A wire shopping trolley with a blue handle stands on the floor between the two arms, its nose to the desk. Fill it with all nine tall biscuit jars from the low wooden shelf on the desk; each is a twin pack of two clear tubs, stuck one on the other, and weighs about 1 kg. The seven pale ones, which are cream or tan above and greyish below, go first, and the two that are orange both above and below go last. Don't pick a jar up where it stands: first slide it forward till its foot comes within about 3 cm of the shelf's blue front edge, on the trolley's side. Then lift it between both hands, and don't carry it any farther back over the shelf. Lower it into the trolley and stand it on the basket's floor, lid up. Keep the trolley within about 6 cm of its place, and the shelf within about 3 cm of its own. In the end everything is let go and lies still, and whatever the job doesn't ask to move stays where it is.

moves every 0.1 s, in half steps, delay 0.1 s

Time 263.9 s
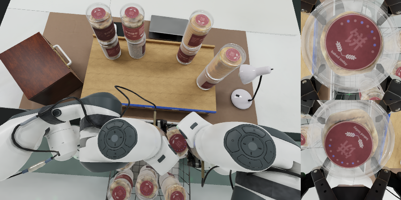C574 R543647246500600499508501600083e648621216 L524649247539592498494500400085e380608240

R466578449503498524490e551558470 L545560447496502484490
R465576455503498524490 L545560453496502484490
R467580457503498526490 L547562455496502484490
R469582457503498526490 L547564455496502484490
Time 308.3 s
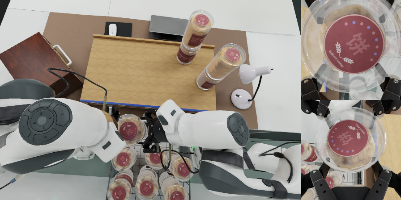C574 R495643258437577503505500600085e649619225 L478643258514599504494505400082e364621222

R498550482498504514490 L576548478486502483490
R488564499498504514490 L566562495486502483490
R481570506498504514490 L558570500486500481490
R481548506498502514490 L560548500488500481490
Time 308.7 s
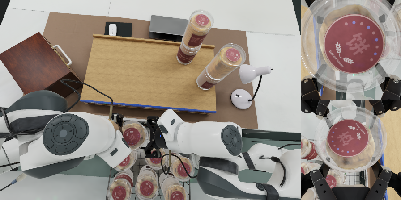C574 R497654254438578504506500600084e652621223 L479654255512599503494503400082e362623221

R476548505499502514490 L556546500490502479490
R470548505500500516490 L550546501490502479490
R466544506499500514490 L548542501490504481490
R460550506498500514490 L542548502490504481490
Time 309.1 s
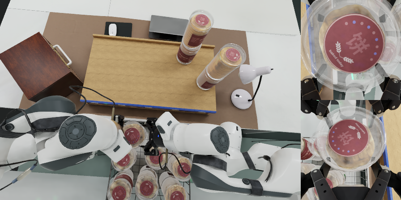C574 R496666255437578505507499600083e651621224 L479666256512599502495503400082e359626220

R454556505497500512490 L536552500492504481490
R452548505497500512490 L534546500492504481490
R448550504499500512490 L530548499492504481490
R446552504499500512490 L528550499492504481490
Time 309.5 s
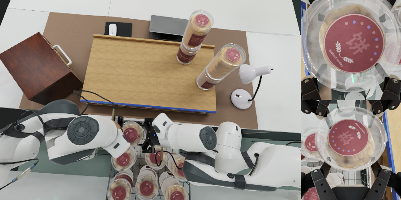C574 R493679256437578505507500600083e647617227 L476679257512599502495502400081e355629219

R450536501499498512490 L532534497492504481490
R448540502499498512490 L532538497492504479490
R446542502499498512490 L530540497492504479490
R452524501499498512490 L536522494492504479490
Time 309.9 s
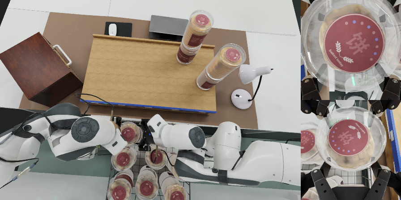C574 R489691257437578505508500600083e638611230 L472691258512599501495502400081e351633218

R456524499499498512490 L542520494492504479490
R461518496499496512490 L545516491492504479490
R465508494499496512490 L551506489494504479490
R475502493499496512490 L549500489494504479490
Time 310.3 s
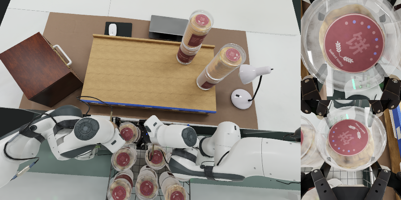C574 R487701258438578505508500600082e628607235 L469701259512599501495502400081e348636218

R479494492499498514490 L547490487494504479490
R485488492499498514490 L545484487494504481490e506508483
R485480492499498514490 L545476487494504481490e508508479
R489480491499496512490 L541476488494504481490
